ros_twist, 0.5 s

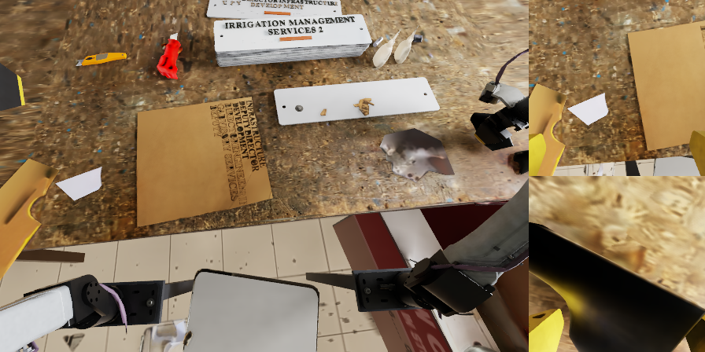R 368 -635 38, 4 -5 -100, 45 -89 6, 77. L 274 358 315, 48 0 -88, 0 -100 1, 94. Camera 52 3 564, 37 -4 -93, -5 -100 2

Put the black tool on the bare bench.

right_twist: {linear: {x: -0.002, y: 0.002, z: -0.038}, angular: {x: 0.06, y: 0.07, z: 0.00}}
right_gripper: {position: 0.070}
left_twist: {linear: {x: 0.000, y: 0.000, z: 0.000}, angular: {x: 0.00, y: 0.00, z: 0.00}}
left_gripper: {position: 0.094}
